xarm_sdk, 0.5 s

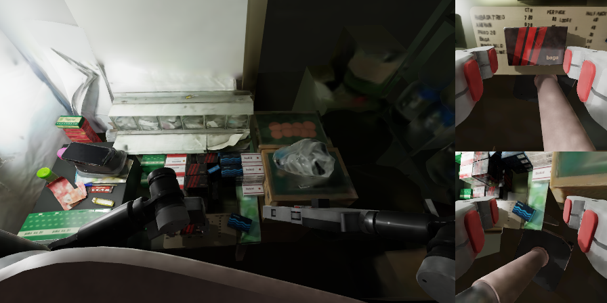R 351 -102 209, 28 51 -82, 32 -85 -42, 106. L 268 200 46, 0 0 -100, 23 -97 0, 106. Base. Head 12 54. Camera 79 17 878, 56 12 -82, 21 -98 0
right.set_servo_cartesian([350.9, -102.3, 209.3, -153.0, -23.5, 9.3])
right.set_gripper_position(850)
left.set_servo_cartesian([267.6, 200.3, 45.8, -180.0, 0.0, 13.3])
left.set_gripper_position(850)
base.move(0.0, 0.0, 0.0)
head.move(12.0, 53.9)

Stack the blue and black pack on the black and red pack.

right.set_servo_cartesian([350.7, -102.3, 209.0, -153.0, -23.4, 9.2])
left.set_servo_cartesian([276.1, 182.1, 81.4, -181.4, -1.3, 4.2])
left.set_gripper_position(848)
